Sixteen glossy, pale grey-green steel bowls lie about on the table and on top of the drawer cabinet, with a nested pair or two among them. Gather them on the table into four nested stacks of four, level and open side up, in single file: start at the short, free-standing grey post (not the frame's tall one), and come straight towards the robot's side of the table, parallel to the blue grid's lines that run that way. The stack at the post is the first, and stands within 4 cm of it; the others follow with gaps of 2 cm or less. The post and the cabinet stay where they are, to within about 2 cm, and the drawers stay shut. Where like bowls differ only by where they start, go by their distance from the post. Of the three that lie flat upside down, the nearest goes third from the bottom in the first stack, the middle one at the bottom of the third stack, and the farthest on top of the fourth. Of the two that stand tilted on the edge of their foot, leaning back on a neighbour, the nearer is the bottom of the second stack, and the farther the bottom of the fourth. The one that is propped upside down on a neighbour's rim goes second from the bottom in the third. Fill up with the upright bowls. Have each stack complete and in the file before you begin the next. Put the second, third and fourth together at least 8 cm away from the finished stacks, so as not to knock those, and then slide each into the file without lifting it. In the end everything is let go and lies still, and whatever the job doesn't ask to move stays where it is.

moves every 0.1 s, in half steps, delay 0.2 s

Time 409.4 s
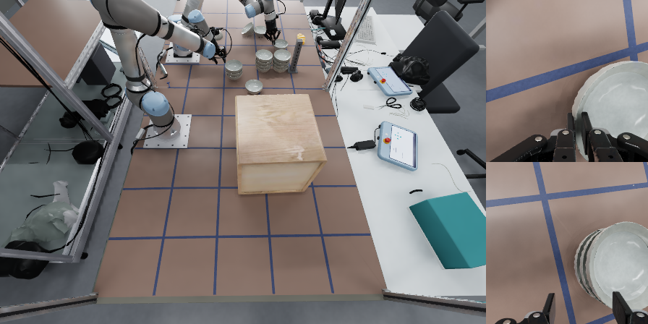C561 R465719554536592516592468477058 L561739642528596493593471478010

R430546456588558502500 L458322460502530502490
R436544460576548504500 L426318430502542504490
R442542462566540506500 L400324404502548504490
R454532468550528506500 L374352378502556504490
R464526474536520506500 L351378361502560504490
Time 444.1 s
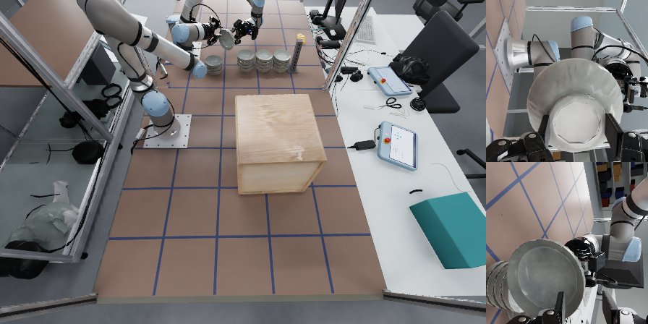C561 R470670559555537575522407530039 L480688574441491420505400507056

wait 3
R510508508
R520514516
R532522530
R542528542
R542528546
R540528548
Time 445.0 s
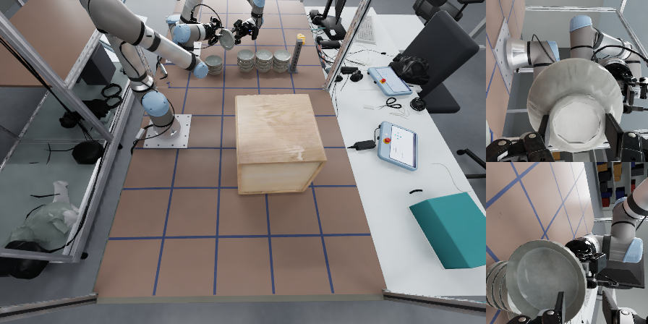C561 R471671561555537575522407530039 L480688574441491420506400507056

R532522540
R524516532
R516510522
R510506514
R504504508500500500461
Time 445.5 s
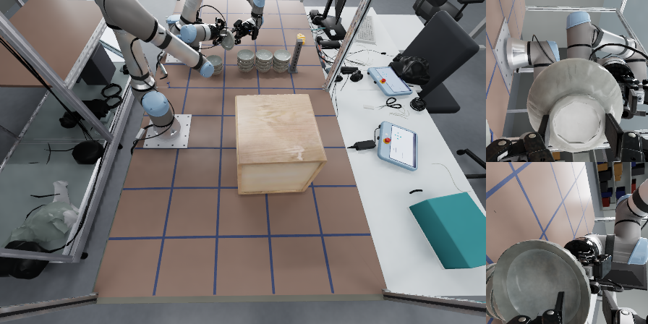C561 R477675567555537575522407530039 L480688574441491420506400507056

R502502506500500500461
R502502504500500500461
hold
R500500502500500500475
R500502500500500502489
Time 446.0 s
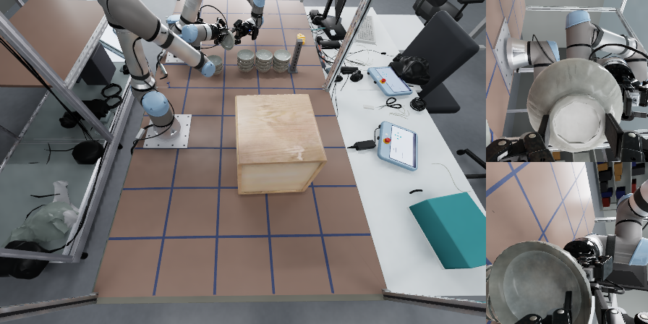C561 R478675568555537575522407530010 L480688574441491420505400507056

R500502500500500502490
R500502498500500502490 L500500500500500500519
L500500500500500500519
R494502492 L504500508500500500519
R490502486 L510502516500500500519
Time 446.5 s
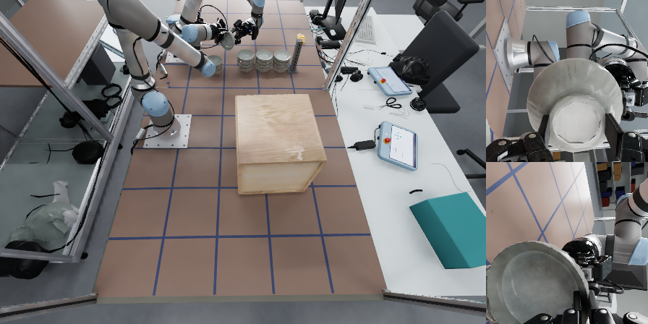C561 R478675568555537575522407529010 L480688574441491420505400507056

R474500466502504520490 L520484550500500500513
R460498448502508538490 L528468584
R450508440504516568490 L518438604
R442520438504524590490 L504412616
R444534450502534606490 L494414598
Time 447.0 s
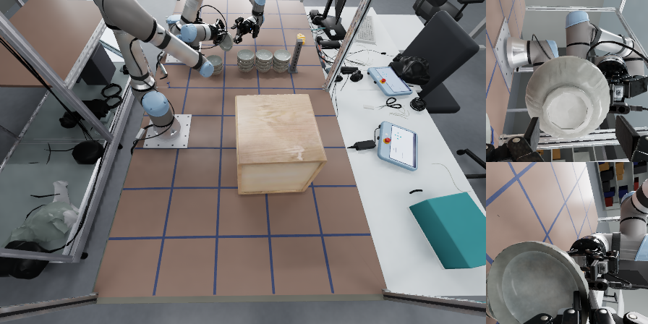C561 R475676565552542574532410529010 L483686580441491420505400507075

R446548464500542614490 L486420578
R454554480496550618490 L488444552
R460558490492556616490 L492466530
R466560498486562614490 L496482516
R468560504480564612490 L498492508
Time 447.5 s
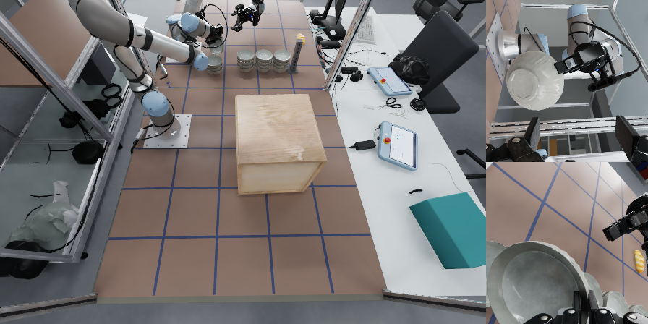C561 R468682559537565567576438518010 L482675592441491420506400507075

R472562506474570608490 L500496504
R474564508468574604490
R476566506462578598490
R478568506458580594490
R480574504452584588490
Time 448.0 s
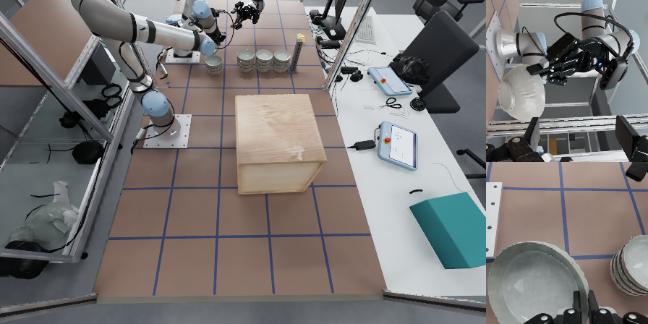C561 R464691560512586550599491491010 L481673594441491420506400507075

R484578502446584584490
R486582500450574568490
R490584498454562556490
R494570498468542536490
R496556498480526522490
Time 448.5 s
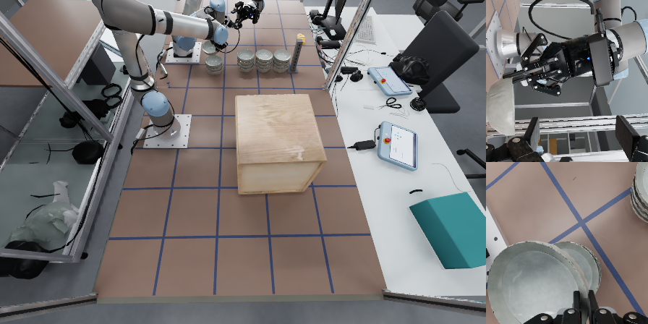C561 R461703561487595528582526449010 L482673594441491420505400507075

R498536498488514512490
R498520498494508506490
R498510498
R498504500
hold
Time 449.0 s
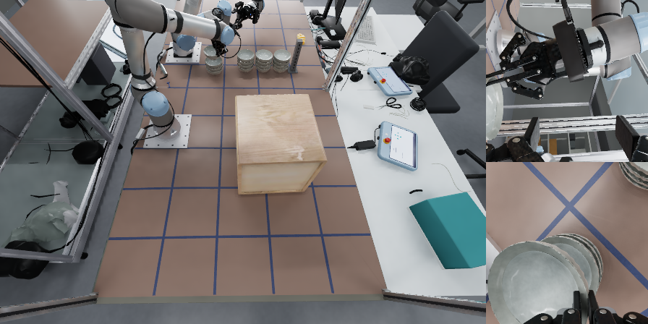C561 R461711561479596519570529434010 L482673594441491420505400507075

hold
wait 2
R500510500
R500522500
R500540500
R500554500
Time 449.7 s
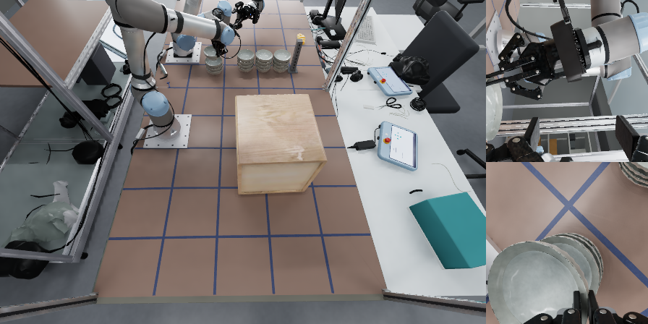C561 R461711561479596519569529434010 L482673594441491420505400507075

R500558500
R500556500
R500546500
R500534500
R500524500498500500522
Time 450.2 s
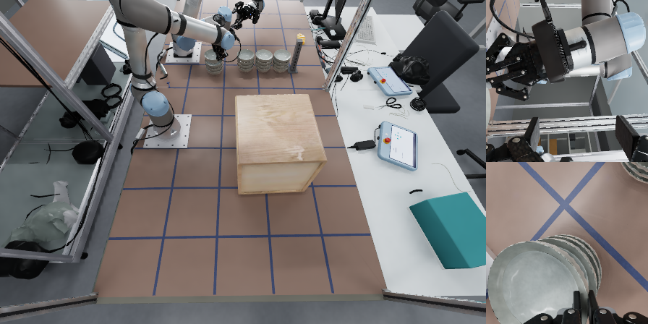C561 R461719561479596519569529434010 L482673594441491420505400507075

R500516500498500500522
R500510498498500500522
R498506498500500500522
R502496498500500500512
R502486496
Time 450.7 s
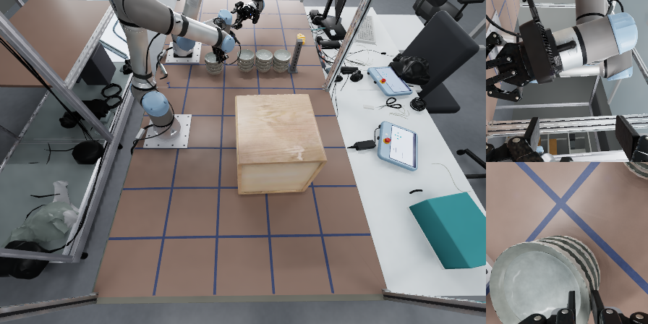C561 R461721561478596519569529434026 L482673594441491420505400507075

R508452490500502498526
R514418484500504494526
R492398480502512484526
R468390478502518476526
R412416484504528462512
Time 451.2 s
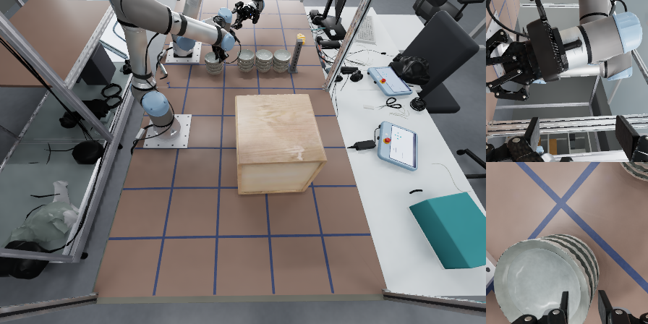C561 R461716560480596519569528433045 L482673594441491420505400507074

R362446489504534450500
R322474495508544436500
R296492497512550428500
R312520503516550428500
R336544505518548430500
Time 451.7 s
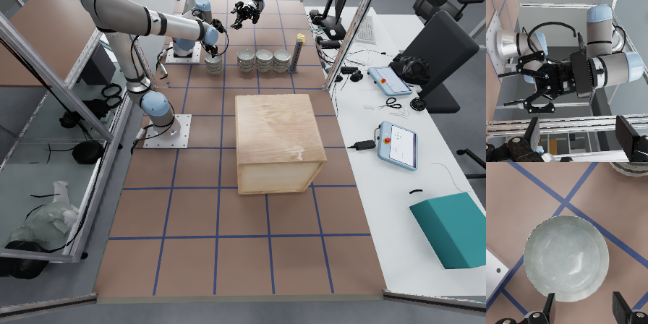C561 R444707558507598520562512422058 L482673594441491420505400507074

R398588512522546432500
R452630518524544432500
R506664524524542434500
R542686526524540436500
R554670522520530450500
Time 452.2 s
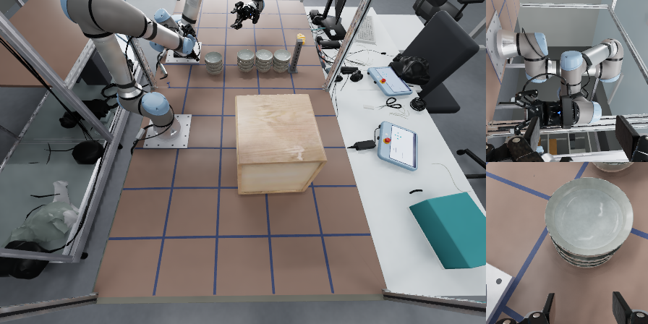C561 R427717560543587522545501411058 L482673594441491420505400507074

R556648516514522464500
R544608510508512480500
R534576506504506488500
R522544504502504494500
R514524502
